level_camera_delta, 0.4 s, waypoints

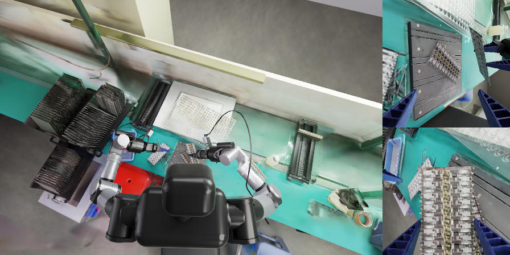R 5 1208 312, -69 68 25, 73 65 23, 74. L -177 1196 331, 82 57 3, 56 -80 -21, 86. Camera 1330, -1 93 38, 100 1 0

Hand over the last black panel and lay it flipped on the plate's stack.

R487539484518481460460 L453542502522522543501
